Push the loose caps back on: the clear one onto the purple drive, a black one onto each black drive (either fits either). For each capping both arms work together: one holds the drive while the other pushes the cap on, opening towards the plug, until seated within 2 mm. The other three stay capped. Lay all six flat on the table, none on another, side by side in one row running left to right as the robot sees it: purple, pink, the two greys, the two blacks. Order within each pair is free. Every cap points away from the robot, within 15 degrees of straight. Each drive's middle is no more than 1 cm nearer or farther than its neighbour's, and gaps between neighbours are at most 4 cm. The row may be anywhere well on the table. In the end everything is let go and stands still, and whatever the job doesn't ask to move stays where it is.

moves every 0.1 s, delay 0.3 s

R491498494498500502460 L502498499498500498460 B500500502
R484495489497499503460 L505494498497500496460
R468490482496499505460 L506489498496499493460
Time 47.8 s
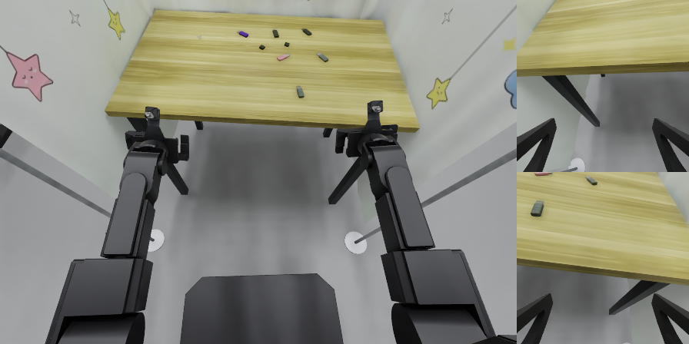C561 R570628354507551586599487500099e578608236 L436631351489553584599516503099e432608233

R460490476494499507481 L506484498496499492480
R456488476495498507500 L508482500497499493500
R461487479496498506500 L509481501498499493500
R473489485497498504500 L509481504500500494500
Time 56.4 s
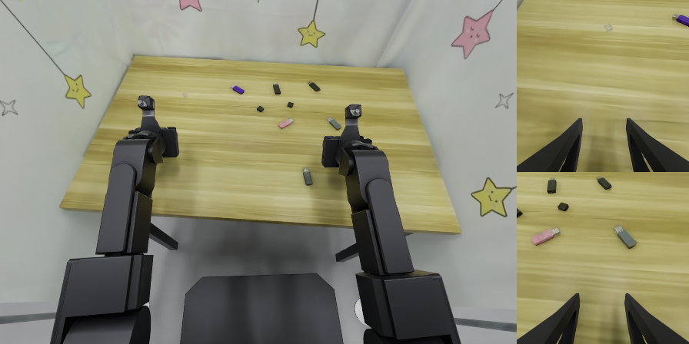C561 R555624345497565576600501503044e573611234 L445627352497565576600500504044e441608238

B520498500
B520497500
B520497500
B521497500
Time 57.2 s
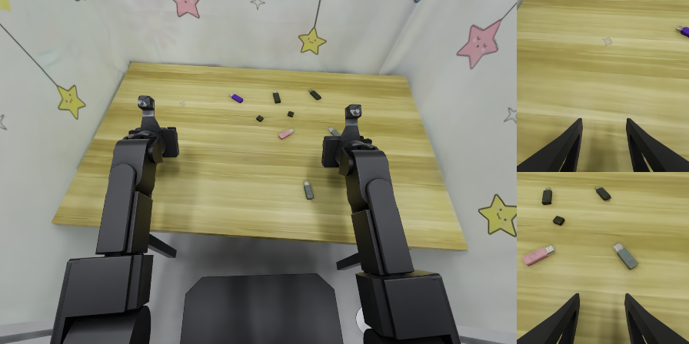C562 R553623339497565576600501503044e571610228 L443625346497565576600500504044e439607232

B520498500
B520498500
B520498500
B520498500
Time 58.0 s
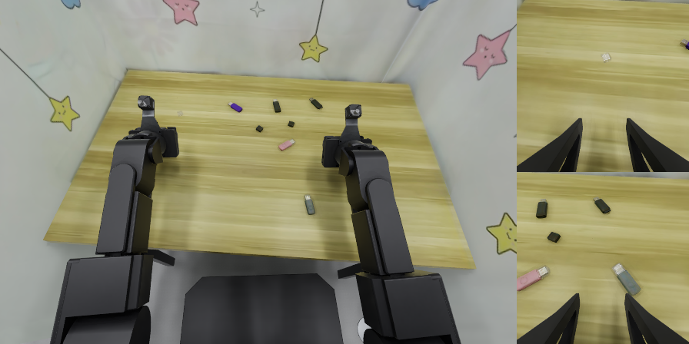C561 R551622341497565576600501503044e569609230 L441625347497565576600500504044e437606233

B520498500
B521498500
B521498500
B521497500
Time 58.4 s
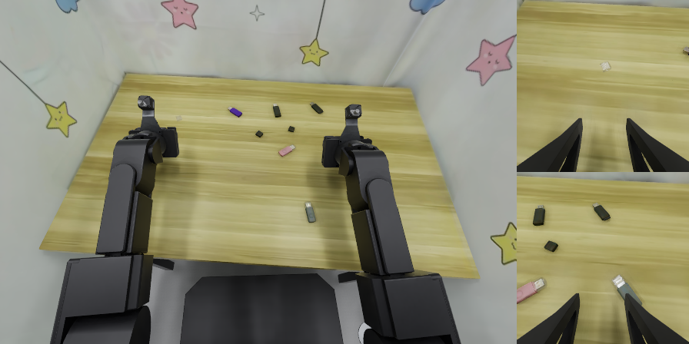C561 R550619338498565576600501503044e567605227 L440621345497565576600500503044e435603231

B520497500
B520497500
B520498500
B520498500
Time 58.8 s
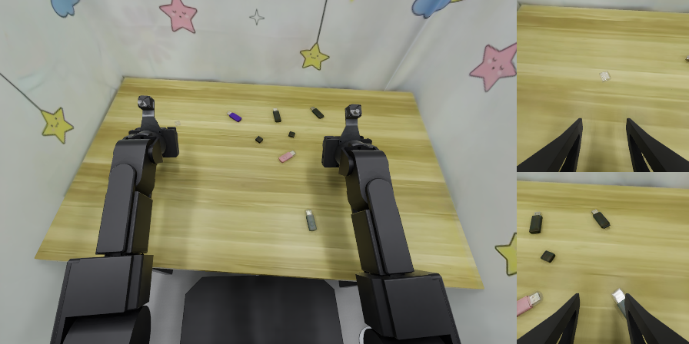C561 R553621343498565576600501503044e570607231 L443623350497565576600500503044e438605236

B520498500
B520498500
B520498500
B520498501
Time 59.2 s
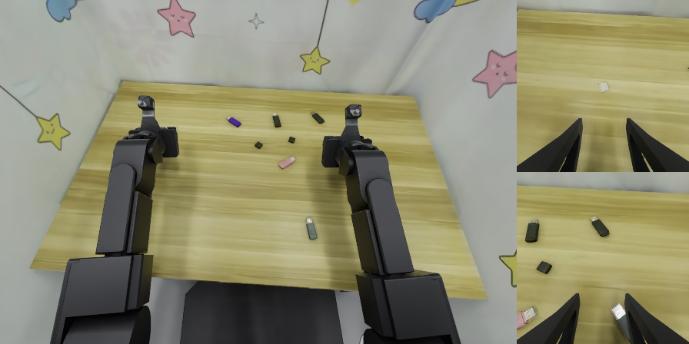C561 R552624342497565576600501503044e569610231 L442626349497565576600500504044e437608235

B516498500
B511498500
B506499500
hold
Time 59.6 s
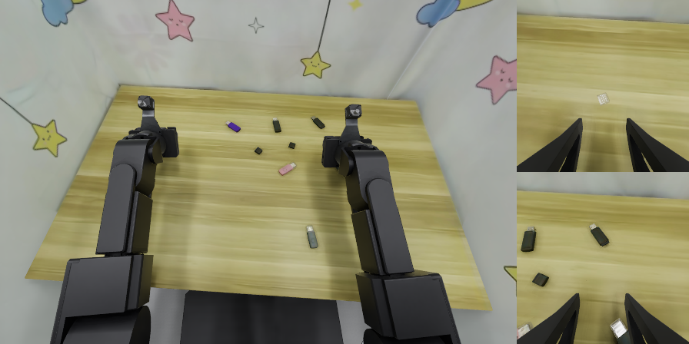C561 R551622340498565576600501501044e567609229 L441624349498565576600500502044e435606235

hold
hold
hold
R496501501500494500500 L500503502500497500500
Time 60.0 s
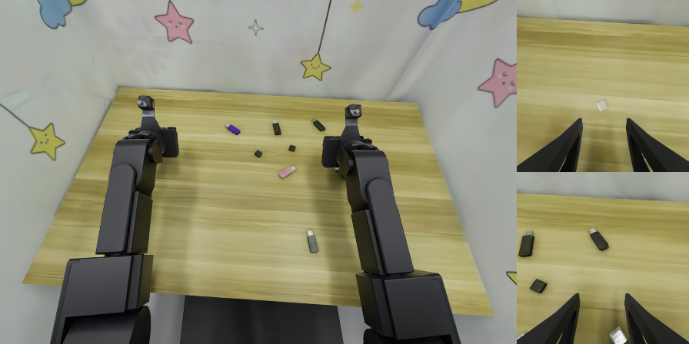C561 R553624337497565576600501503044e573611226 L443627343497565576600500504044e440609230

R491501502500488500500 L500506504500493500500
R490503503500483500500 L502510507499490500500
R489503505500479499500 L504513510499488499500
R488504507500477498500 L502510514500487499500
R487504508500476499500 L502509514500486499500
R487506507499475499500 L501508512499487500500
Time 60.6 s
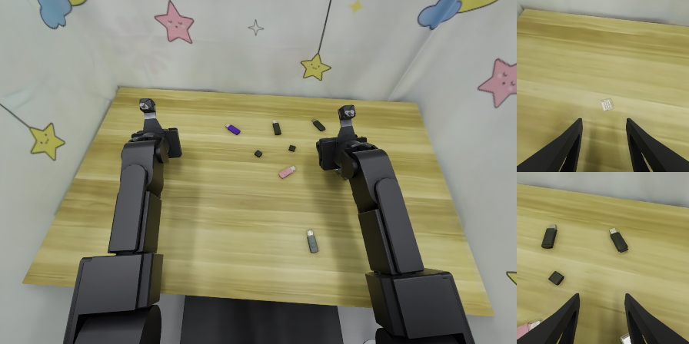C561 R547625336478564573596502527044e579609228 L443630345486565575598501518044e445609232

R487507507499476498500 L503507511499488499500
R488507508499476498500 L501504510500491499500e505497516
R486507507499476499500 L501503508500494500500e498496514
R489508508499477498500 L501500506
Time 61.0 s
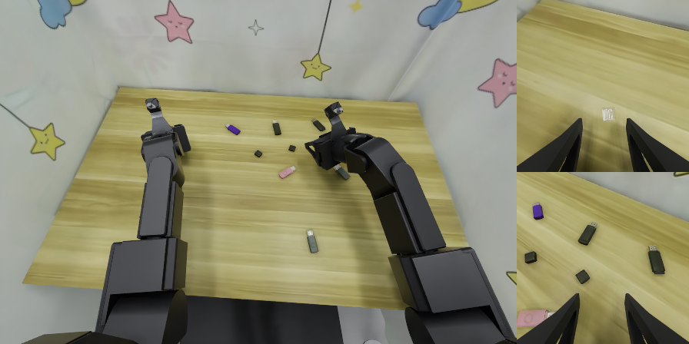C561 R539625338453563561580501560044e591604238 L442633348472565571593501537044e453610237

R489508508498477499500 L498499505
R492509507498481499500 L497497505
R498509507498485499500 L497496505
R500514503498491498500 L497496505e486497506
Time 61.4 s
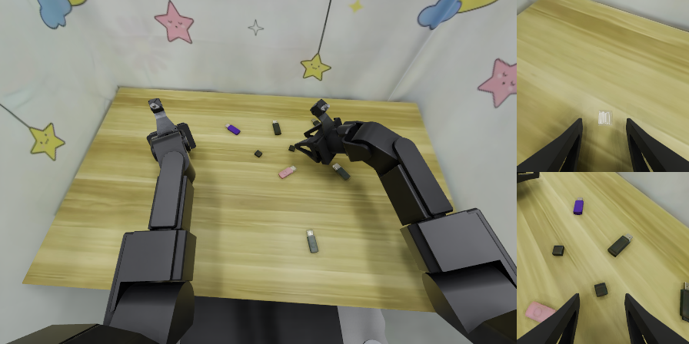C561 R530626339433563541552500585044e598598251 L443635349469565569591499542044e455609240

R503517505498498498500 L497496504e484497506
R502518501 L497496504
R501518500
R501511501
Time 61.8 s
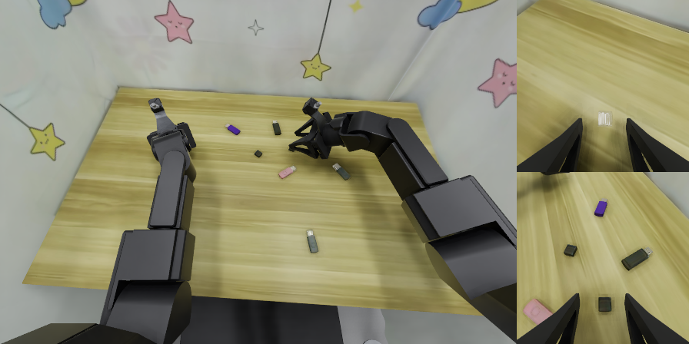C561 R528629341428563530539500592044e599593261 L442634350468565569591500542044e453609240

R501505501
hold
hold
hold
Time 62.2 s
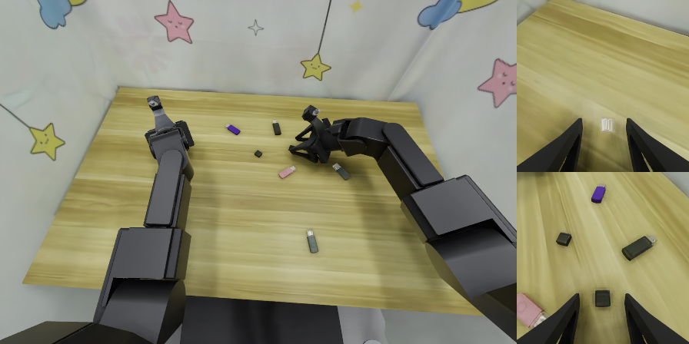C561 R529633341429564530539501592044e599593261 L442634350467564569591501542044e451608241

hold
hold
hold
hold
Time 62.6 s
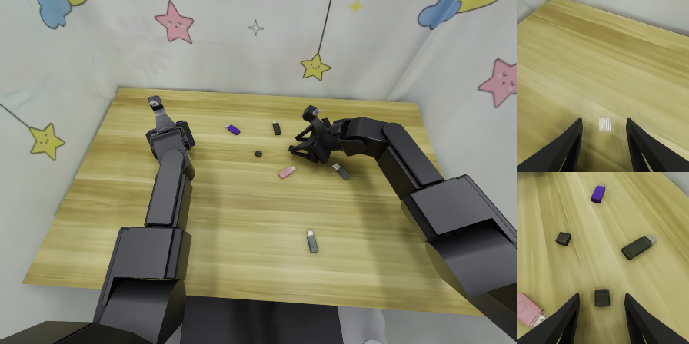C561 R529633341429564530540501592044e599593261 L442634350468564569591501542044e451608241

hold
hold
hold
hold
hold
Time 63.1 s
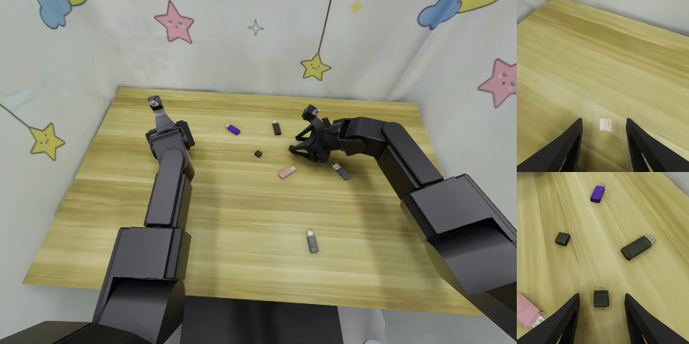C561 R529633341429564530539501592044e599593262 L442634350467564569591501542044e451608241

R500503499 L500503500
R500506499500498500500 L500506500
R500508499 L501508499
R501508501500498500500 L501509499
R501508500 L502509499
R501509499499499499500 L502510498e494499501
R501506499 L502507498e494499501
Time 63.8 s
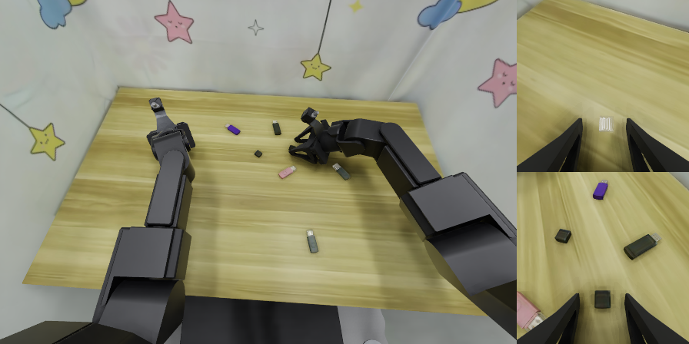C561 R529636341428563528537500593044e598592263 L442636350467564570591501542044e450608241

R501503500 L501504499
R501502499 L501504499
R501503499 L501504498
R500502499 L501504498
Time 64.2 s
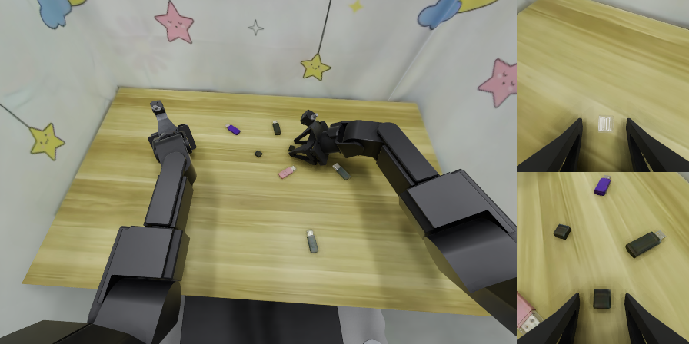C561 R529637341428564527535500594044e598592264 L442637351467564570591500542045e449608242

R500503498 L501504498
R500502499 L501504498
R500502499 L501504498
R500502499 L501504498
R500501498499500500460 L501503498499500500460
R500501499499500500460 L501503498499500500460
R500501499500500500470 L499503497499499499470
R501501499500500500486 L500503497499499499487
R501501498500500500486 L499503497499499499487
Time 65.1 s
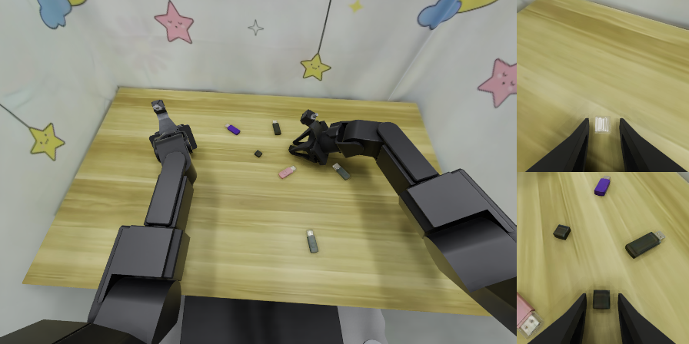C561 R529637341428564527535500594015e598592264 L443637351468563570591501541014e449608242

R501500499500500500486 L499502498499499500487
R501489500 L499490499
R501479501 L500480498
R497473502501505501490 L505473495502507500490
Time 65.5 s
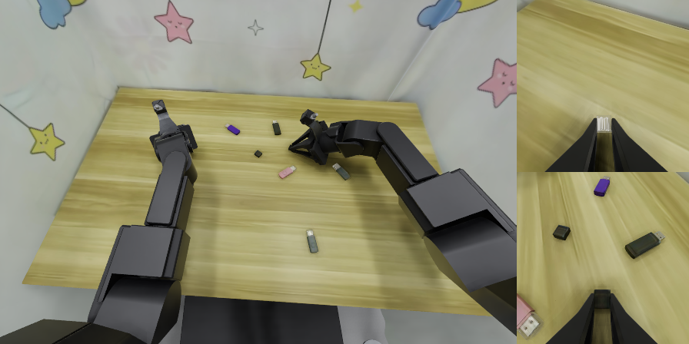C561 R529637341428564527535500594015e598592264 L443637351468564570591501541014e449608242

R494470504503510502490 L510468493504515500490e474499485
R489480500503517503490 L510478483504522501490e461499474
R482487498502523504490 L513487477504527502490
R478490495502524503490 L517493473502528501490
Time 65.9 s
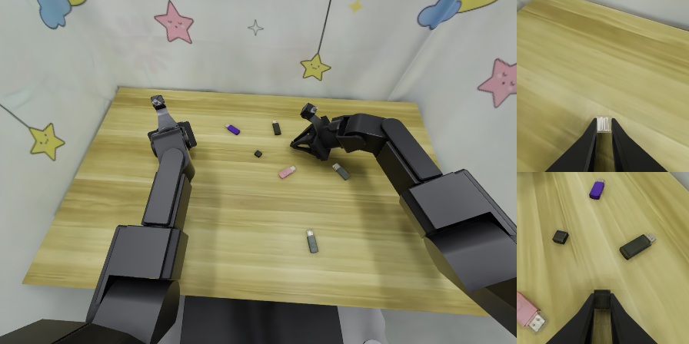C561 R530632343433567532543500590015e596594260 L446632349476567570594499534014e445608239

R480489497503524503490 L519491474503529502490
R482487500504524503490 L518489476504529502490
R484489500503525503490 L518491475503529501490
R483491499502525503490 L519494474502529501490
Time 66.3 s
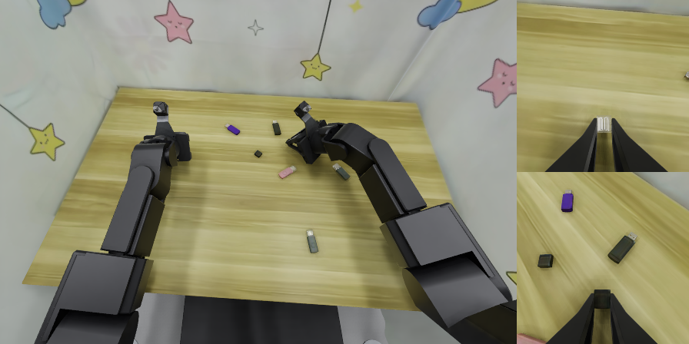C561 R525631343449567554572500569015e586603249 L452631341505566575600499495014e430605231

R484492498502525503490 L519495474502529501490
R485492499502525503490 L520496473501529501490
R485494499501525503490 L520497473501529501490
R485497500500525503490e461499501 L520496476501530501490
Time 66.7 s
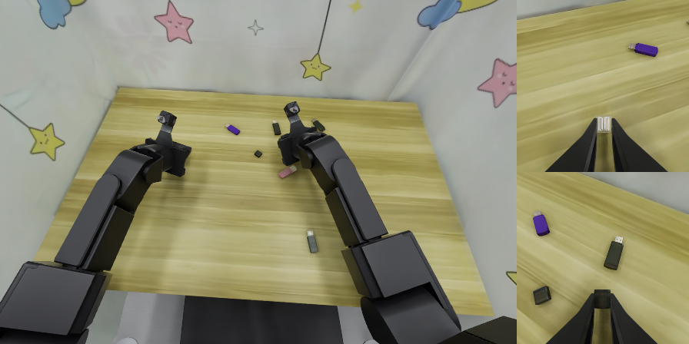C561 R520630343473565571593498537015e567609240 L460629332535565568589499455014e415599227

R485500499500525502490e466496508 L517495481502529501490
R487504499500518499490 L516493484503528501490
R488501503500516502490 L517495481501528501490
R492505504500509501490e491496514 L519497479500529500490
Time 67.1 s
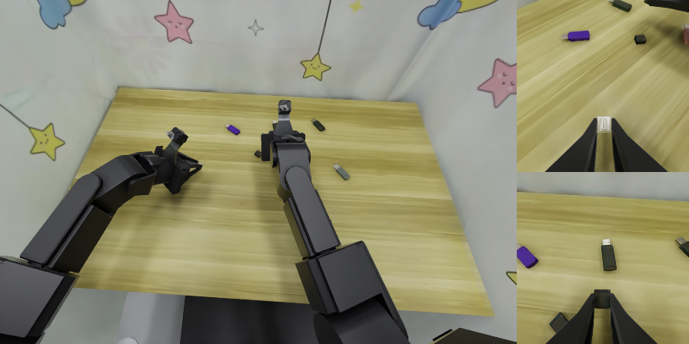C561 R517630342501565576600499499015e549610238 L468630321560565547562499422014e405592231

R496513503e510498515 L517496481501528500490
R505515503 L513498485501525501490
R509515501 L512500486501522501490
R505511502 L508505492501514501490
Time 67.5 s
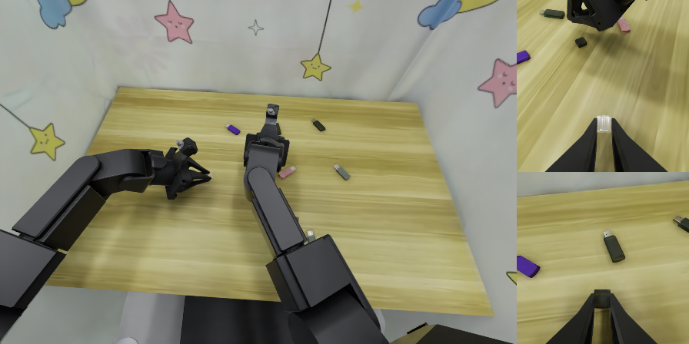C561 R510632342510565575599502485015e542608240 L476629311575564519526499403014e401586240

R504510502e518499513 L508510496501507500490
R505506501e521499516 L509511496501504499490
R507500504501498497490 L509510497500503499490
R506501501 L507508497
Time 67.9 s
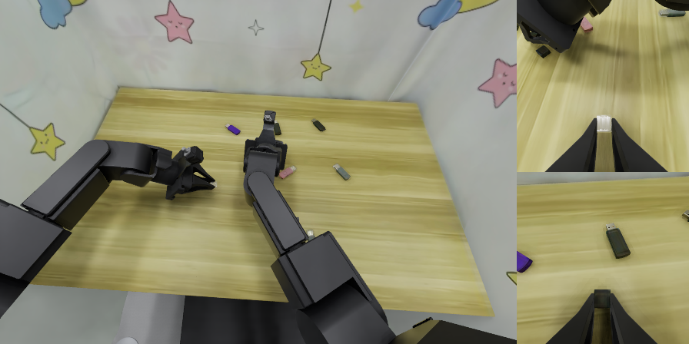C561 R511637342511566574598504482015e546608242 L477632308575566505506500400014e401584247

R503500501 L506509497
R504500501e511498509 L508503497
R504500501e511498509 L508500497
R505500502 L508498497
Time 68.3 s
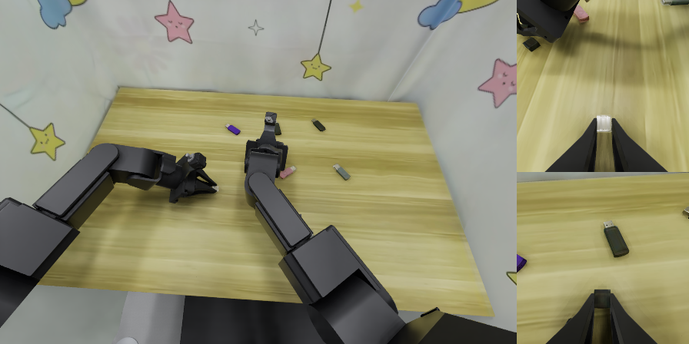C561 R512637342511565575599501485015e550608246 L478636308575566504506500400014e403585248

R503499501 L507498497
L507497497
L507497497
L506497498
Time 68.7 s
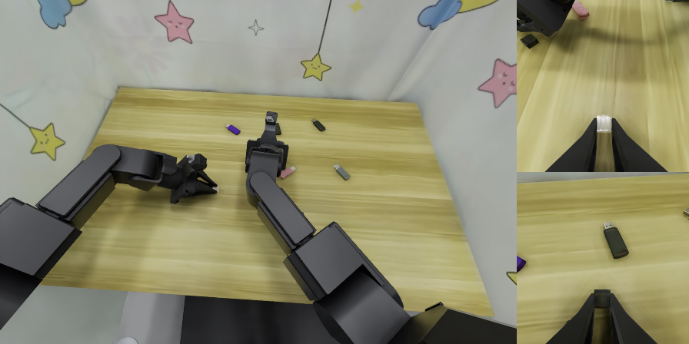C561 R513637343511565575599501485015e552608247 L478637308575566504506499400014e403585248

L504497499
L502497500
L502497500
L502498500
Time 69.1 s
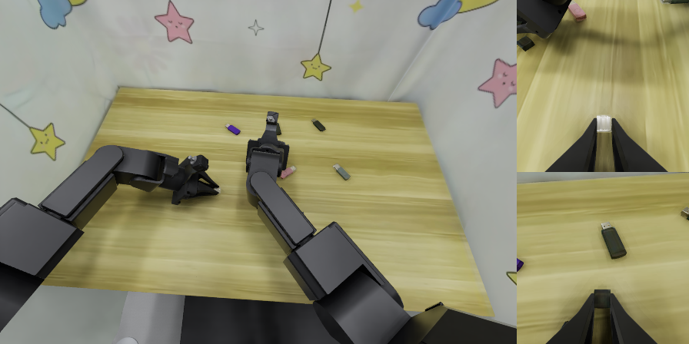C561 R513637343511565575599501485015e552608247 L479637307576565503505499400014e403586248

L501498501
hold
hold
hold
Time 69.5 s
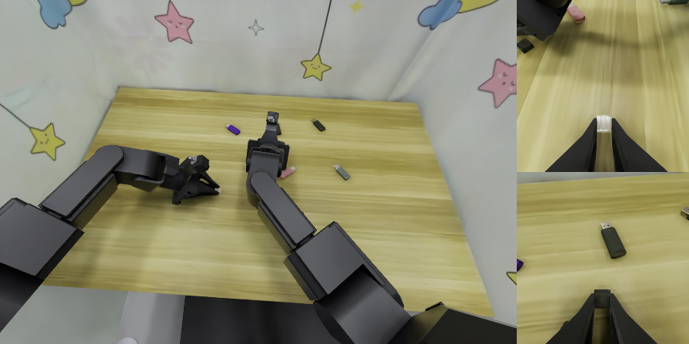C561 R513637343511565575599501485015e552608248 L479637307576565503504499400014e403586248

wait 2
R500499500500500500516 L501500500500500499529
R500498500500500500516 L500500500500500499529
R500498500500500500515 L499501500500500500524
Re504498505 L499501500500499500506
R500492500e508498508 L499492500
R501484501 L499483499
R501477502 L504478501501499500500
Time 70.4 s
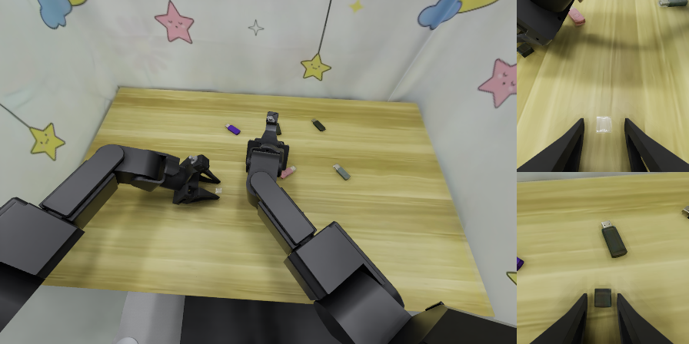C561 R513637343511566575599502484029e553608248 L480636307576564503504500400041e403586248

R502472504503500500500 L504480504501497501500
R513478506504499500500e523496511 L518487508501491500500
R524485506503497500500e534497508 L531493512501487500500
R541491507502495498500 L553496507500484497500
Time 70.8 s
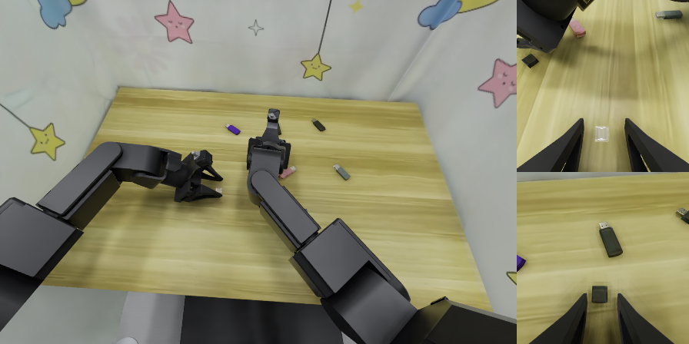C561 R514633342511567573599500485029e557607251 L483630307576565503506499400042e405587248

R546492507502496501500 L566499504499482496500
R553493507502496501500 L566500502499482497500
R558493507502495500500 L562498506499481497500
R555495504501496500500 L551498504499484497500
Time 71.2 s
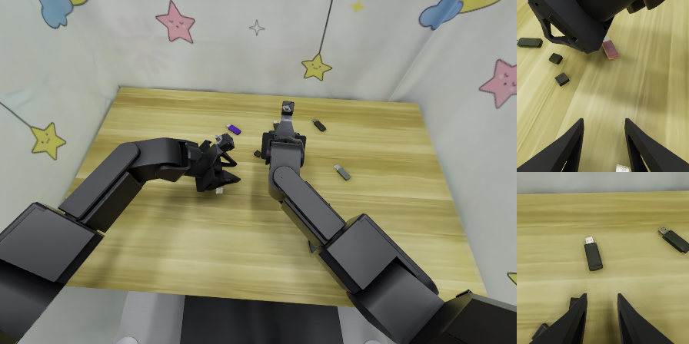C561 R525630345505566575600500492029e571605252 L499629316571566524530502405042e415593248

R550497502501497500500 L543501500498487497500
R536497501501497500500 L525510498498492498500
R530498500500498500500 L516517494497496498500
R519498500 L502528493496497501500
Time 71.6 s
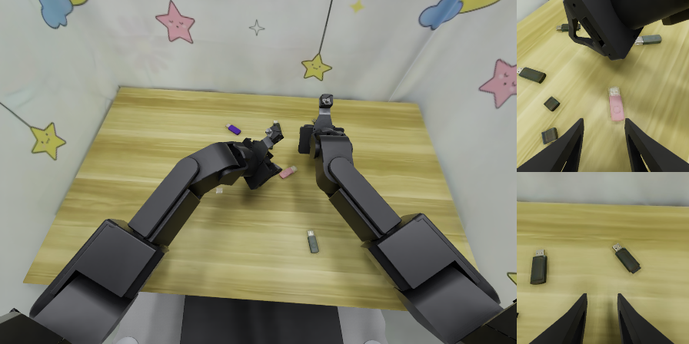C561 R546628349499565576600501500029e589602250 L519626323564565542553503415042e434603246

R513499500501500500500 L498532491496499502500
R504500498 L498525491496500502500
R501501497 L498517492496500501500
R501501497 L498511492
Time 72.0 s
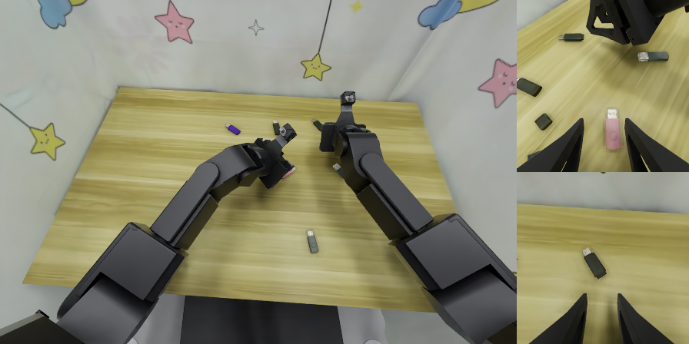C561 R555627350497564576600500503029e597600249 L523629324564563545556502417042e440605246

R500500498 L498511493
R500500498 L498510493
R500500498 L498511493
R500501498 L498509493
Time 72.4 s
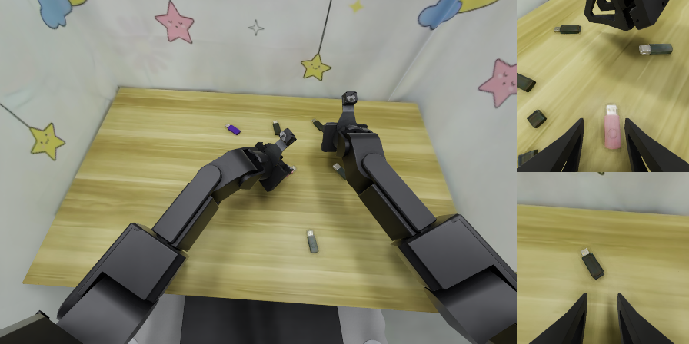C561 R555628350497564576600500503030e597599249 L523631324563564544556502417042e440605245

L498506496
L499502499
hold
hold
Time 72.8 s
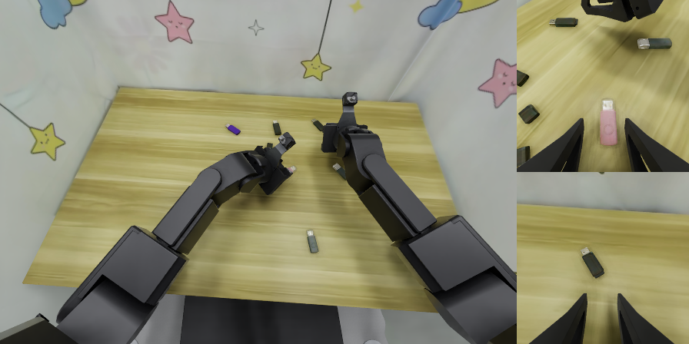C561 R555628349497565576600500503030e597599248 L523633322563565543556500417042e440606245

hold
L499503500
L500505499
L500507498
L500508496
L500509496
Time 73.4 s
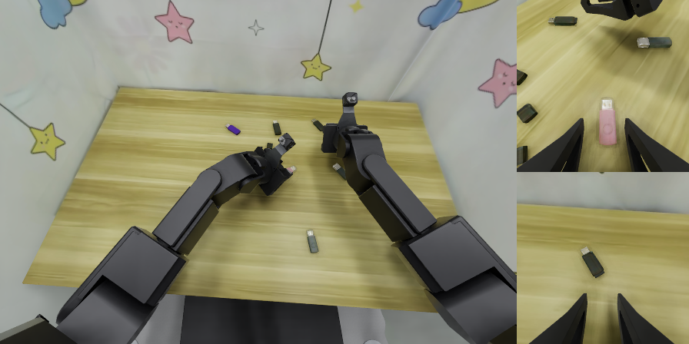C561 R555628349497565576600500503030e597600248 L523634322563564543556500417042e440606244

L500509496
L500506497
L500504497
L500502498
